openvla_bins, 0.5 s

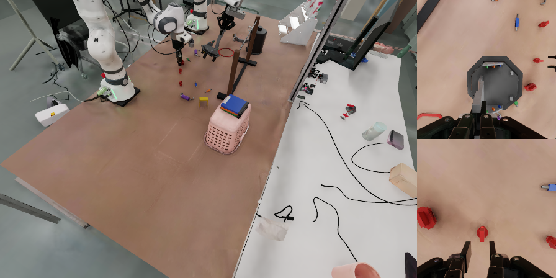R -202 -531 1325, -6 57 82, 26 80 -54, 29. L 87 -705 1264, -36 60 71, -90 -4 -42, 6. Camera 871, 6 -58 -81

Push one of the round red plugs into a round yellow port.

128 128 128 128 128 128 87 130 113 130 111 56 121 0
